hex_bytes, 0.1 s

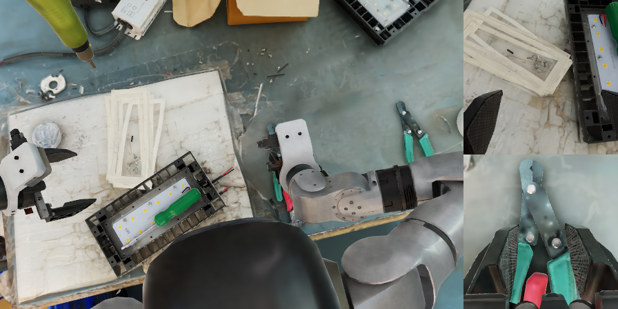R 95 660 144, -12 81 57, 97 -2 23, 34. L -239 570 84, 68 68 28, 48 -11 -87, 82. Camera 663, 0 98 21, 100 0 0

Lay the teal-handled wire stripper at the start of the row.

8057FB7FA800800800FFF800800800800800800000
